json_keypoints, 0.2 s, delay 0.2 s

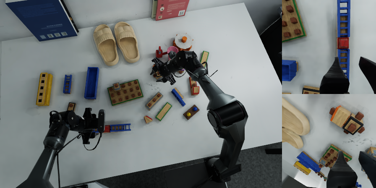R 444 -126 82, 10 43 -90, -81 -49 -33, 37. L 259 179 84, -4 -26 -96, -98 18 -1, 47. Camera 118 13 930, 29 -6 -96, -19 -98 0
{"right": {"points": [432.0, -178.4, 189.2, 466.9, -112.3, 91.1, 421.0, -140.2, 72.4]}, "left": {"points": [264.2, 210.2, 200.1, 226.2, 185.0, 84.2, 291.8, 172.8, 84.5]}}

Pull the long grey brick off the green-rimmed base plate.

{"right": {"points": [452.7, -126.2, 171.2, 479.9, -46.7, 81.0, 426.6, -61.1, 69.8]}, "left": {"points": [264.3, 210.0, 200.0, 225.9, 184.8, 84.1, 292.2, 172.5, 84.5]}}
